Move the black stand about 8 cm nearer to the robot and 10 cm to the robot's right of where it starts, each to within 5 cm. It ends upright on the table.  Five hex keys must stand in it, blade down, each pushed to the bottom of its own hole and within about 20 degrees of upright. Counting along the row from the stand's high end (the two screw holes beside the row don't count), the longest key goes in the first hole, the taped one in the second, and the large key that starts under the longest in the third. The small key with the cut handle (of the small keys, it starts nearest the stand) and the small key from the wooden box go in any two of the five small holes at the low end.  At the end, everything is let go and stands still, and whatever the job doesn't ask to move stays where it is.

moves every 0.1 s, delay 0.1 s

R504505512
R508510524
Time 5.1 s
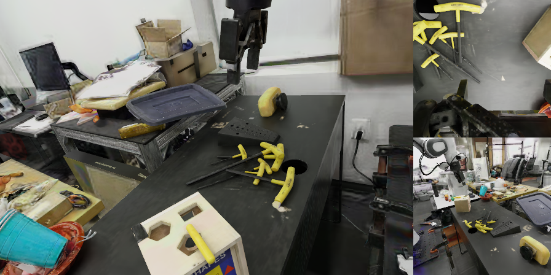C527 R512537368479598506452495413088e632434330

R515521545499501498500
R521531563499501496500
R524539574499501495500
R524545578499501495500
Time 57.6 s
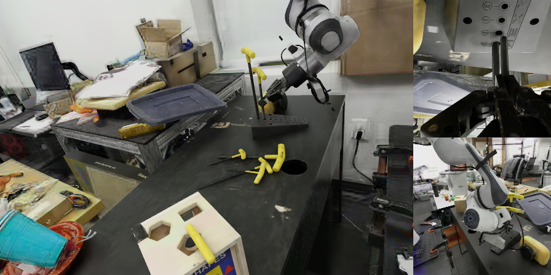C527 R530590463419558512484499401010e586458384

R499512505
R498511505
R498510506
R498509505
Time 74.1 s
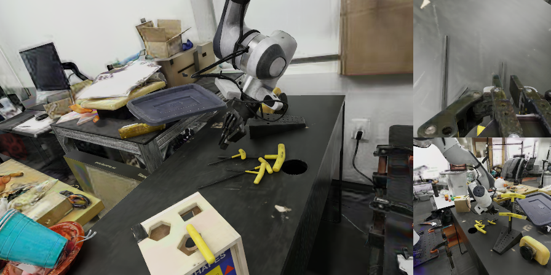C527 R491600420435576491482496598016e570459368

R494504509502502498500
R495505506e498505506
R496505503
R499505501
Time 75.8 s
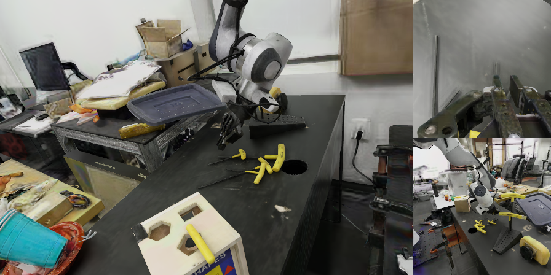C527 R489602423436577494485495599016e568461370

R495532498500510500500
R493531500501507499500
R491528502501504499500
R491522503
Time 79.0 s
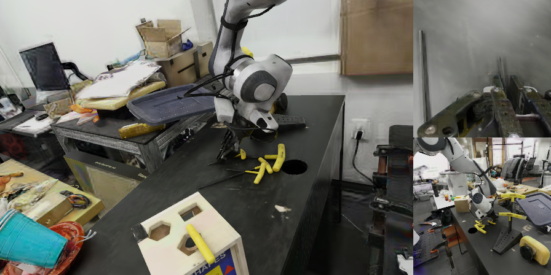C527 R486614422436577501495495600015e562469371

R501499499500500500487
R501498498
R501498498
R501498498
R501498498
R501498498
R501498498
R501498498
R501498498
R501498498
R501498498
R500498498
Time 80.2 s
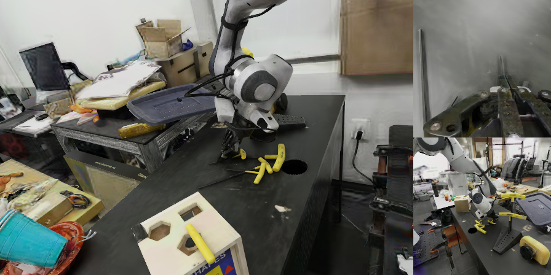C527 R486614422436577501495495600003e562469371

R500498499
R499498499
R498498499
R498498500
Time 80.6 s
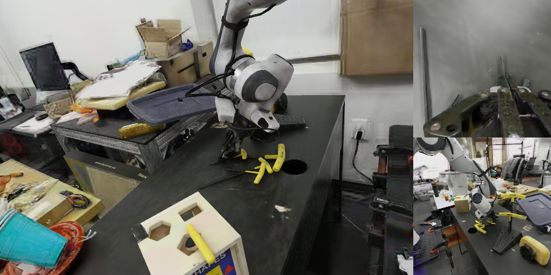C527 R487614422436577501495495600003e563468371

R498498500
R498498500
R498498500
R498498500
R498498500
R499486500
R500474500501499501497
R513466496507488502497
R527462492513477504497
R550461489522462507497
R567461486528451510497
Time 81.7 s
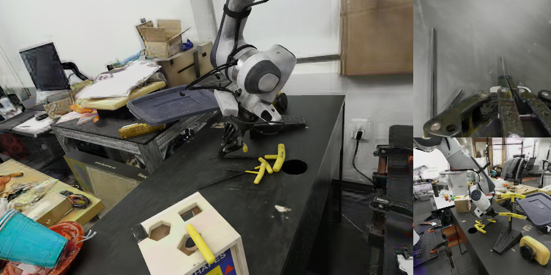C527 R490606421435576499482486597003e567463369

R581462489534446512497
R587462492537444514497
R588463499541445516497
R587465504543446516497
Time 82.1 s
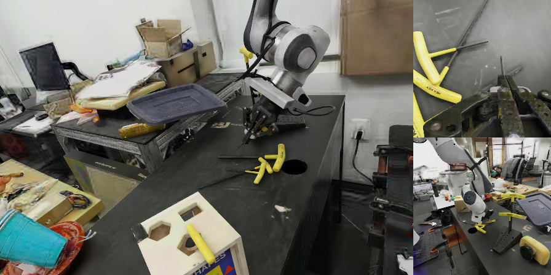C527 R512599420432573489440453565003e579453369

R583470512547448516497
R580474519549449515497
R572479527552451513497
R566484534553452512497
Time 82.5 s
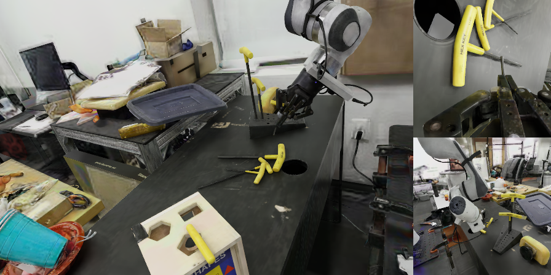C527 R537592424429569486430429499003e591447371

R554489543555454509497
R546494549557455506497
R531499557558456502497
R519503564559457499497
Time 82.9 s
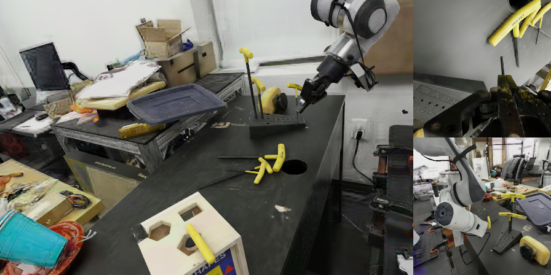C527 R554589435428569494451444433003e598445374

R505511566553463496497
R497519566546470494497
R490527555531480494497
R486532545518488495497
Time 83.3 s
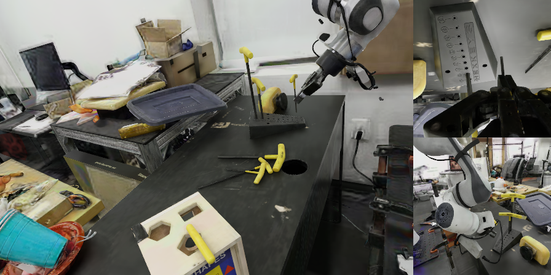C527 R556589451429570506481488403003e596448377

R489528532509494496497
R494521524504497497497
R499514518503498497497
R501507516502499498497
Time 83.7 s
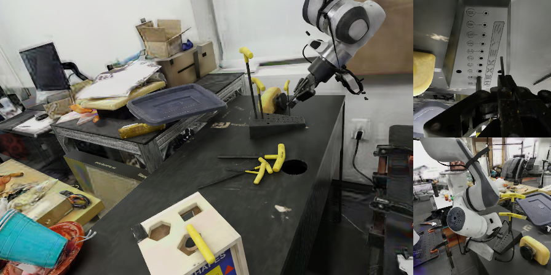C527 R553595456430571507488498401003e591453382

R501504514e501506509
R501504513
R502505511
R502505507
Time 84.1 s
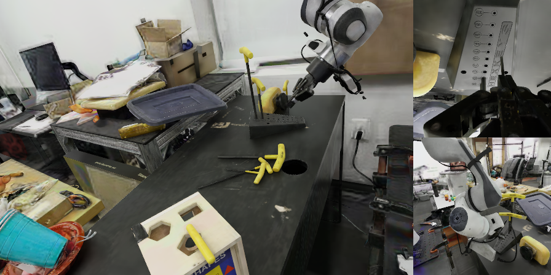C527 R553595459430571508488499401003e591454383

R502504503
R501503500
hold
hold
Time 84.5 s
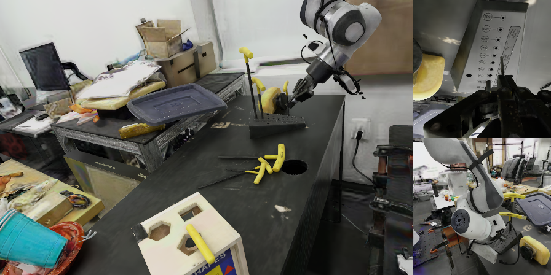C527 R553597460431572508488500401003e591455385

R500498499
R500498499
R500498499
R500498499
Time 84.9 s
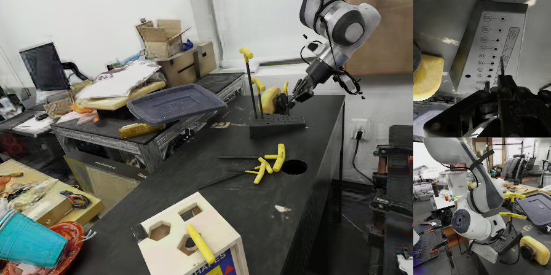C527 R553597460431572508489500401003e591455385

R500498499
R500498499
R500498499
R498499501
R496500503
R493501505
R491502506
R492504506
R492506506
R494508506
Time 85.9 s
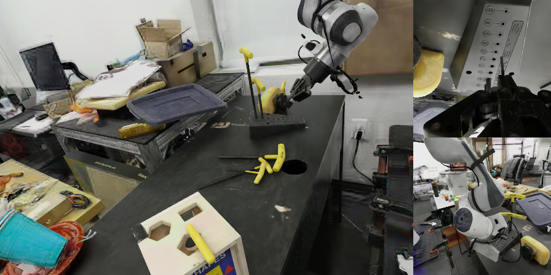C527 R551596461431572508489500401003e590456385

R495509505
R496509505
R497509504
R496508505
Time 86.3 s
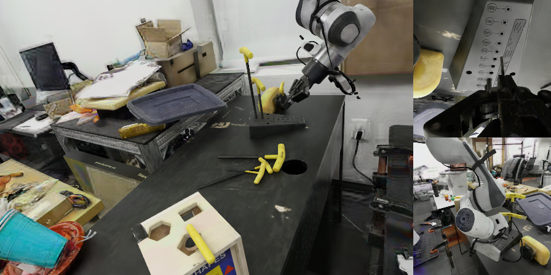C527 R550597461431572507490500401003e590456385

R496508505
R496507505
R497507504
R498506504
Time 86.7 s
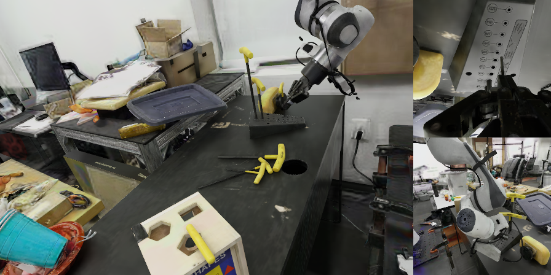C527 R550597461431572507490500400003e589457385

R498506504
R498505504
R498504503
R499502502
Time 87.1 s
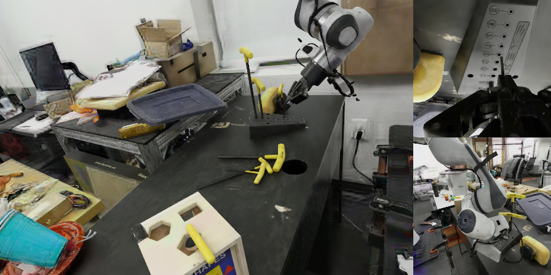C527 R549598462431572508489500401003e589458386

hold
hold
hold
hold
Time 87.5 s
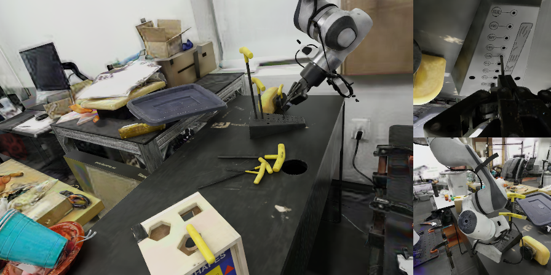C527 R549599463431572508488500401003e588458387

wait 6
R499500499
R498501499
R497502499
R496503500
R496505500
R497506500
R498507500
R499509500
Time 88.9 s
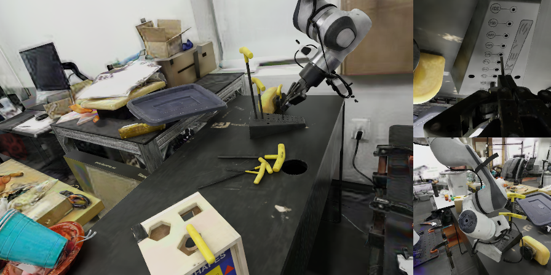C527 R548599463431572508488499401003e588458386

R499508501
R499507501
R499506501
R499506501
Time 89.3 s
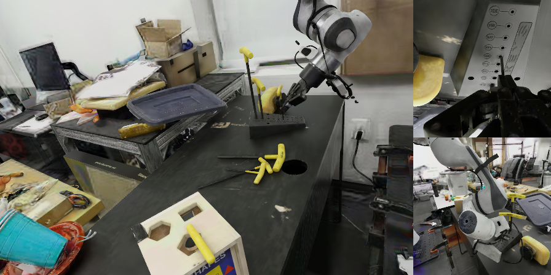C527 R548600462431572508487499401003e588459387

R499506501
R499506501
R499505500
R499503500
hold
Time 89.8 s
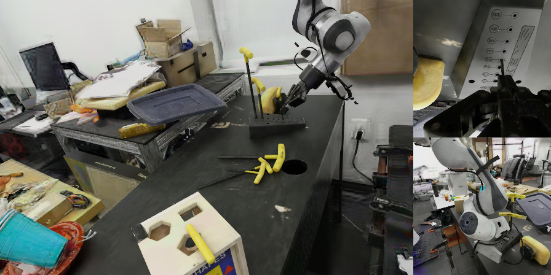C527 R548601463431572508488499401003e587460387

hold
R500497501
R500497501
R500497501
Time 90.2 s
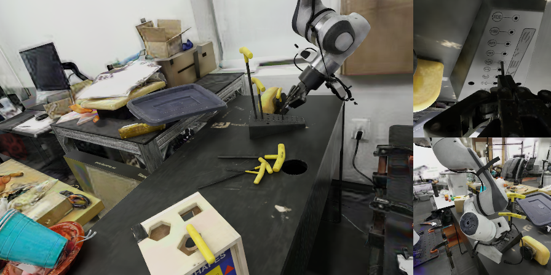C527 R548602463431572508488499401003e587460388

R500497501
R500497501
R500497501
R500497501
R500498500
R500498499
R500498499
R500502500
R499506501
R499509501
R499513501
R500515500
R500517499
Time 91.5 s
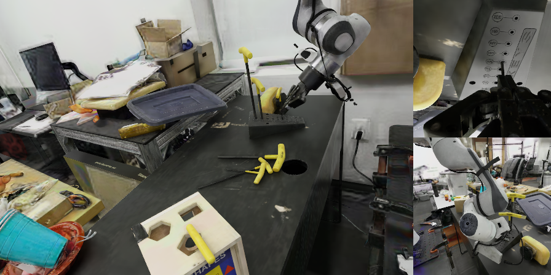C527 R548602463431572509488500401003e587460388

R500516499
R500513500
R501510500500499500514
R501508499500499500513
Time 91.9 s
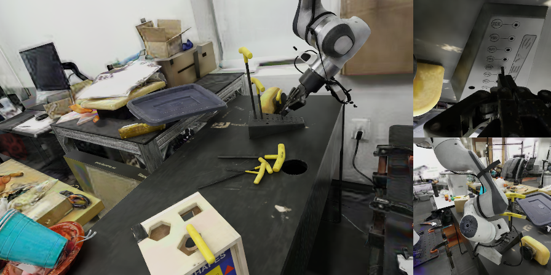C527 R548604463431572509488500401004e586461389

R501507499499499500511
R502507498
R502507498
R502507498
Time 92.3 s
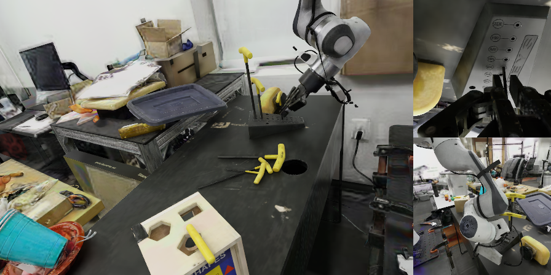C527 R548604463431571509488501401016e586462389

R501507498
R501507498
R501507498
R501506498
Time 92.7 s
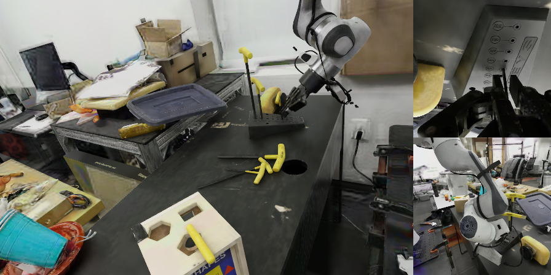C527 R548605463431572509488500401016e586462389

R500504499
hold
hold
hold
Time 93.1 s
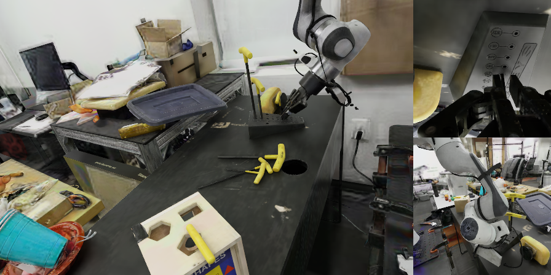C527 R548606463431572508488500401016e586463390

hold
hold
hold
hold
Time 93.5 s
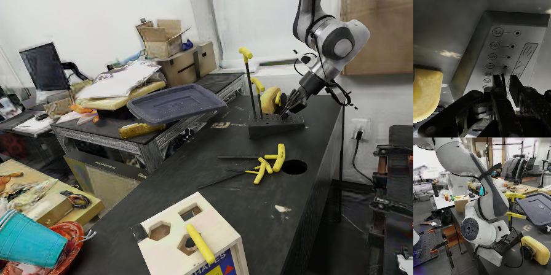C527 R548606463431572508489500401016e586463390

hold
R509488498
R518478497
R519466488499503500500
R515456477497505501500
R501458465484520503500
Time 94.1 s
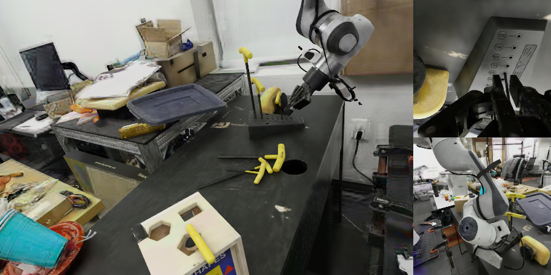C527 R553601463431572508488499401016e588460388

R489464457471534505500
R481473453461545505500
R476481453456551505500
R473486454454554506500
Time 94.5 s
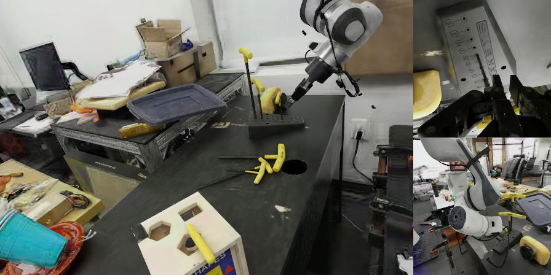C527 R549594455430570509460471413016e592452381

R473488455454555506500
R473490456453555507500
R473491457453555507500
R473493457453555508500
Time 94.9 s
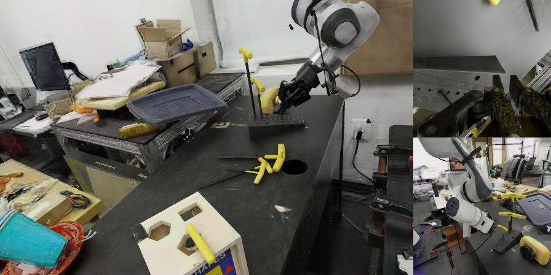C527 R539591444430570512431436467016e592448374

R473495457453555508500
R474498458453555509500
R474500459453555509500
R476503461452555510500
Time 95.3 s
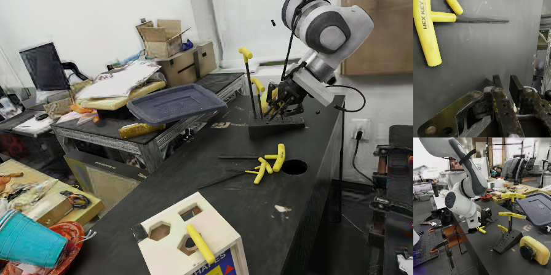C527 R529590434430569517440430538016e591446369

R477505463452555510500
R480508466452555511500
R481511470452555512500
R483516475454552511500
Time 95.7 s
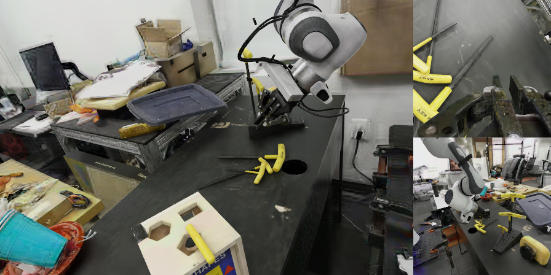C527 R519591424430568521484456588016e589446367

R485521479456550511500
R489529487469536506500
R492535494480523502500
R497530497489512498500
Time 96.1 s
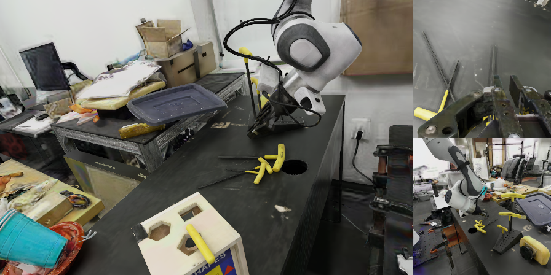C527 R513594419430567524527493596016e586448368

R500523498493507497500
R501515498496505498500
R502509496497504498500
R502506495497503498500
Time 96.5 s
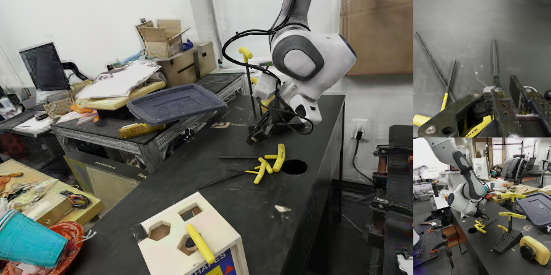C527 R512600420432569525533498594016e582451371

R503505494497502498500
R503505495498502498500
R503504496498501498500
R503503498
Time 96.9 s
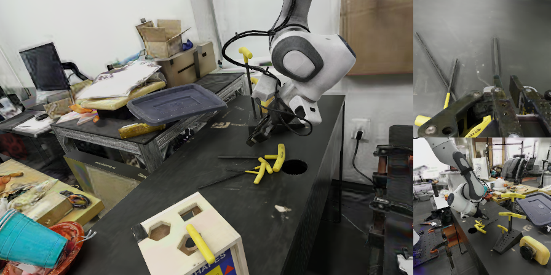C527 R512600419432569525534500594016e582451371

R502502499
hold
hold
hold
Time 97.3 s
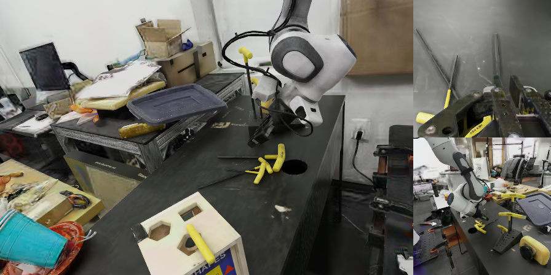C527 R513601419433570525535500594016e582452371

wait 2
R499509500
R498519501500500500500
R497526502
R495530503
R492527504
R491522505e481518505
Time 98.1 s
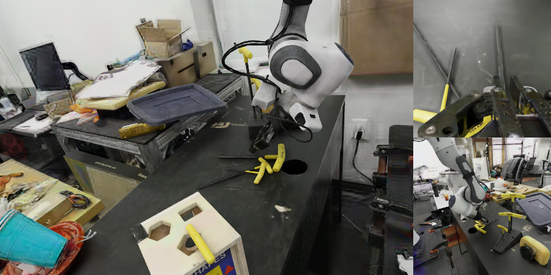C527 R513607418435572523535502594016e579455374

R492515505503500501500e484513501
R494509505504500501500
R495505504504500502500
R497503503504499502500
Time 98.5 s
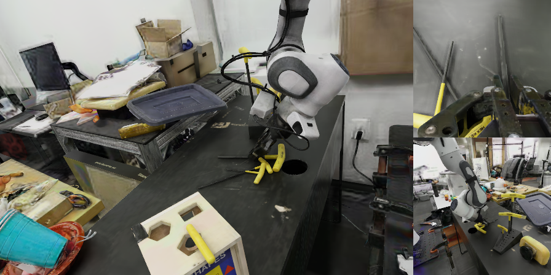C527 R512613419435572523536502593016e575459376

R498503504504499502500
R499503504504499502500
R499501504504499502500
R499501503504499501500e493502494
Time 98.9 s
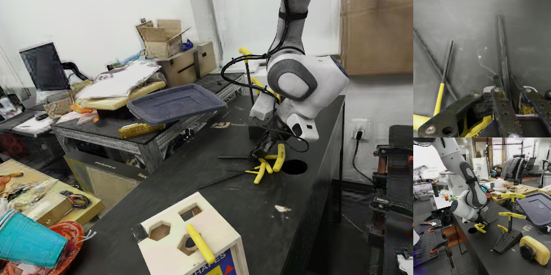C527 R511614419435572523536502593016e574460376

R499501503503499501500e493502494
R499501502503499501500
R499501502503500501500
hold
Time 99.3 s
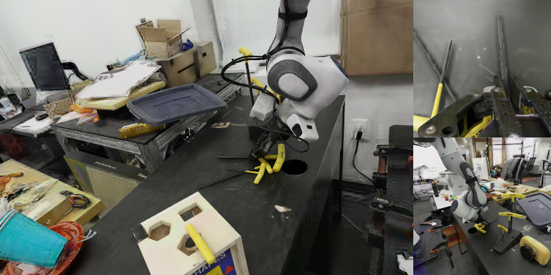C527 R511614419435572524535501594016e573460375

hold
hold
hold
R502501499
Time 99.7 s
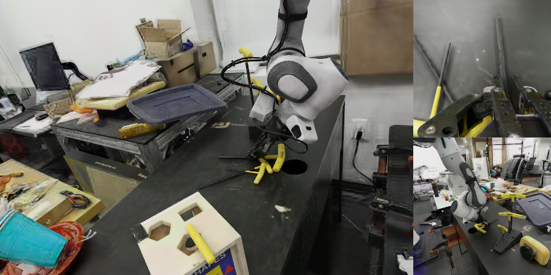C527 R511614420434571525536500593016e572461374

R502501499
R502501498
R502501499
R502499499
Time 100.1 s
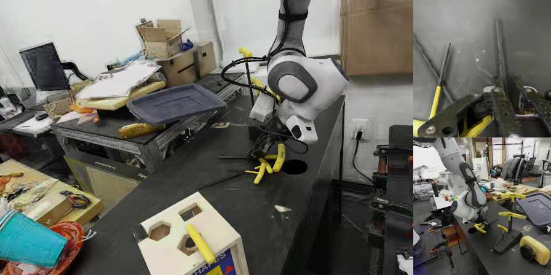C527 R510614420434571526536500593016e572461374

R502498499
R502498499
R502499499
R502499499500500500485
R502499499500500500485
R502499499500500500488
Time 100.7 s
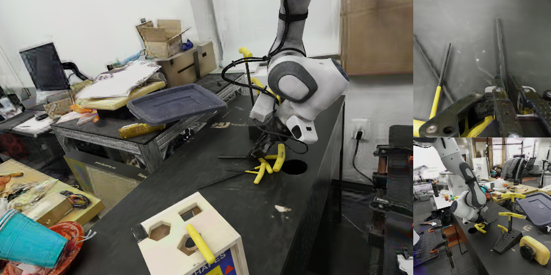C527 R510614420434570525536500593010e572461374

R502499499500500500493
R502499499500500500493
R502499499500500500493
R502499499
R502499499
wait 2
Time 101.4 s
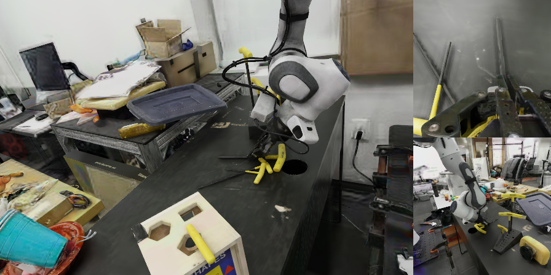C527 R511614419434570526536500593008e572460374

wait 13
R500487500
R500476500
R512463495500499500493
R522453490501498501493
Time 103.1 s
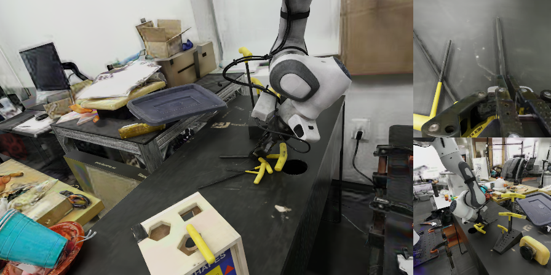C527 R512612419434571526536499593008e574459373

R533449488507482502493
R539448489514468504493
R540451496523455506493
R537455500528450510493
